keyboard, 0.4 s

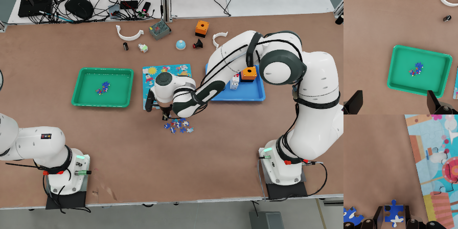R -38 1063 476, 0 100 0, 16 0 99, 34. L -513 570 743, -4 100 0, 99 4 14, 90. Camera 1076, -1 91 41, 100 1 0

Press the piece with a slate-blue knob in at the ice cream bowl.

R> d9 r18 s8 e14
